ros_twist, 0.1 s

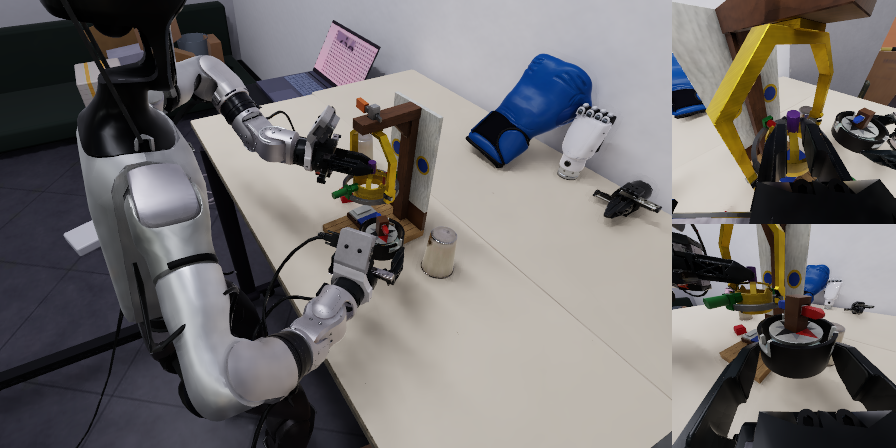R 292 -132 101, 83 55 -2, 55 -83 2, 74. L 345 -8 167, 74 -67 -11, -67 -74 -1, 15. Camera -11 -546 585, 36 67 -65, 88 -48 -1

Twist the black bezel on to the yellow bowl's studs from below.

right_twist: {linear: {x: -0.042, y: 0.105, z: -0.078}, angular: {x: -0.04, y: 0.05, z: 0.51}}
right_gripper: {position: 0.032}
left_twist: {linear: {x: 0.000, y: 0.000, z: 0.000}, angular: {x: 0.00, y: 0.00, z: 0.00}}
left_gripper: {position: 0.000}
